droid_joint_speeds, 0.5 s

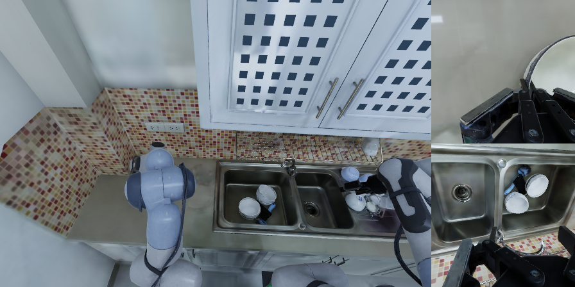R joints 7 -34 -46 -130 0 105 -37, 339 -500 566, 24 33 -91, -8 94 32, 88. L joints -9 25 30 -122 7 135 19, 478 490 261, -25 24 -94, 12 97 21, 5. Camera -105 68 1345, 67 3 -74, 5 -100 0

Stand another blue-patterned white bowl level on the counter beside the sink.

[0.00, 0.00, 0.00, 0.00, 0.00, 0.00, 0.00, 0.00, 0.00, 0.00, 0.00, 0.00, 0.00, 0.00, 0.00, 0.55]
